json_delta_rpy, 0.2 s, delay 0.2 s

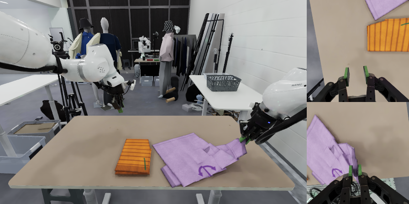R 394 -428 133, 21 26 -94, -25 -92 -31, 12. L 587 160 198, 18 -18 -97, -98 -1 -18, 36. Camera -158 -32 563, 92 2 -40, 1 -100 -1

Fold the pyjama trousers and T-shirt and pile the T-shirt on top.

{"right": {"position": {"x": -4.8, "y": -21.4, "z": -22.5}, "rotation": {"roll": -2.1, "pitch": 0.7, "yaw": 0.1}, "grip": 0.00}}
